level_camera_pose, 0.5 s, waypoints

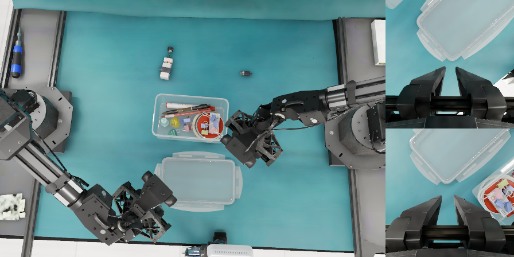R 126 889 158, -29 91 -29, -71 0 71, 19. L -104 891 22, 28 91 30, 71 1 -70, 17. Camera 969, 0 97 24, 100 0 0
R531722289471591471429500571019 L474723256528591530571501430017

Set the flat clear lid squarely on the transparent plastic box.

R531736288468591475430496571018 L474736254528591530571501430016
